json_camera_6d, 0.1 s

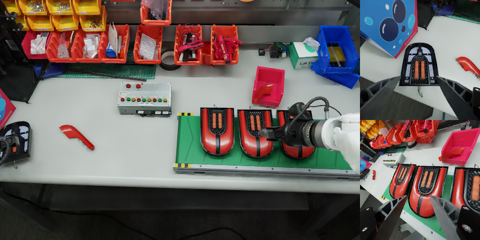R 268 42 952, -50 0 87, 86 -6 50, 50. L -574 87 1008, -9 8 99, 97 -23 11, 75. Camera 965, -4 -56 -83
{"right": {"position": [0.268, 0.042, 0.952], "rotation": [-0.055, -0.998, -0.030, 0.864, -0.063, 0.499], "gripper": 0.050}, "left": {"position": [-0.574, 0.087, 1.008], "rotation": [-0.238, -0.970, 0.058, 0.967, -0.230, 0.111], "gripper": 0.075}}

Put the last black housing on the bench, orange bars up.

{"right": {"position": [0.229, 0.043, 0.950], "rotation": [-0.104, -0.990, -0.092, 0.847, -0.137, 0.514], "gripper": 0.050}, "left": {"position": [-0.572, 0.086, 1.008], "rotation": [-0.241, -0.969, 0.056, 0.966, -0.234, 0.106], "gripper": 0.076}}
